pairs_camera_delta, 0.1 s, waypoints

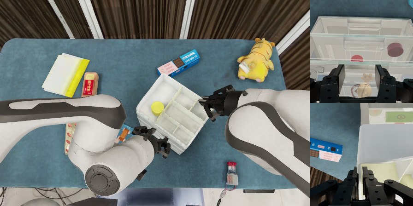R 161 -7 645, -50 -9 86, -61 75 -27, 5. L 14 112 692, 36 -12 93, -80 -55 24, 40. Camera 845, -1 -35 -94

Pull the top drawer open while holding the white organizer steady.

R: position x=+0 y=+0 z=+0 rotation rx=+0.0 ry=+0.1 rz=+0.1 grip=-5 | L: position x=+0 y=-4 z=+9 rotation rx=+1.3 ry=-1.5 rz=+1.2
